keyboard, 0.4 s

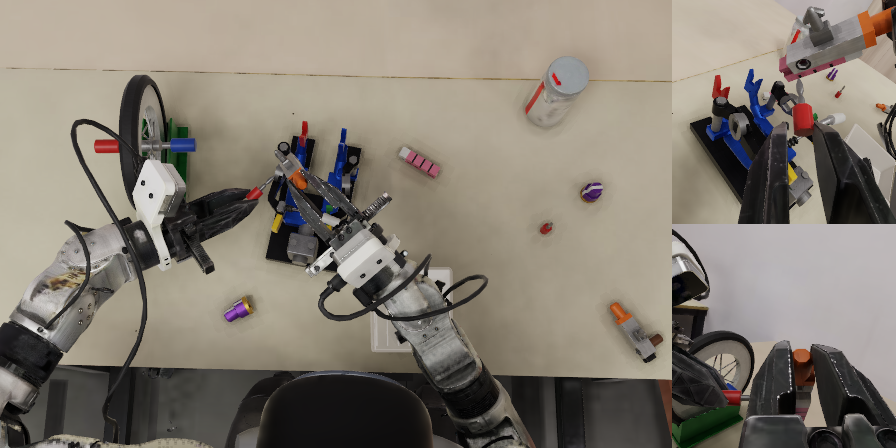R -34 711 222, -67 -25 70, 74 -25 62, 12. L -97 768 221, 85 26 47, 53 -36 -77, 10. Camera 938, 0 97 25, 100 0 0

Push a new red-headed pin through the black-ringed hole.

R> x12 L> d4 r2 w3 e1 x10
